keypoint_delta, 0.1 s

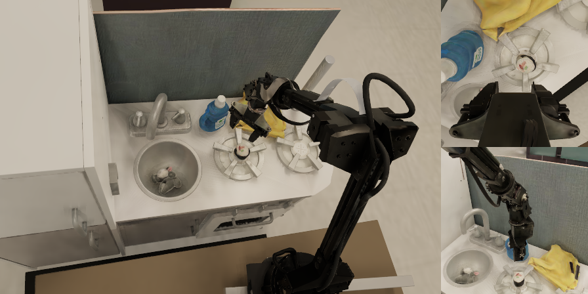R 189 642 346, 0 100 -4, 80 -2 -59, 45. Camera 765, 19 89 41, 98 -21 0

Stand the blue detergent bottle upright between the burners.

R480475526490499498510501512
